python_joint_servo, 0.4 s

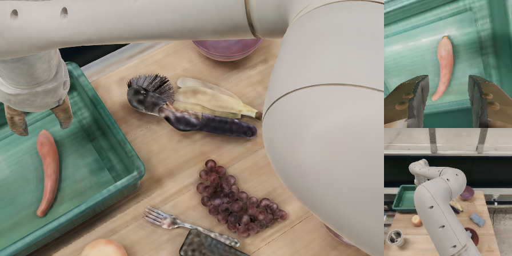R joints 33 59 7 48 -4 65 60, 774 161 112, 4 11 -99, -35 -93 -12, 69. Camera 331 208 786, 38 -30 -87, -61 -79 0
arm.servo_j([0.570, 1.031, 0.120, 0.841, -0.063, 1.126, 1.050])
arm.gripper.move(0.069)

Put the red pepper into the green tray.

arm.servo_j([0.585, 0.932, 0.095, 0.949, -0.037, 1.115, 1.052])
arm.gripper.move(0.075)
